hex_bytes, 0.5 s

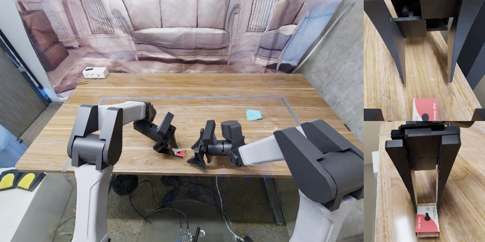R 33 600 377, -89 37 26, 29 3 96, 66. L -41 608 403, 81 54 -23, -29 3 -96, 32. Camera 626, -1 73 69, 100 1 0

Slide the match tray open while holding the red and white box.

8008028008008008001B97EF8037EB7F98357EE4A4
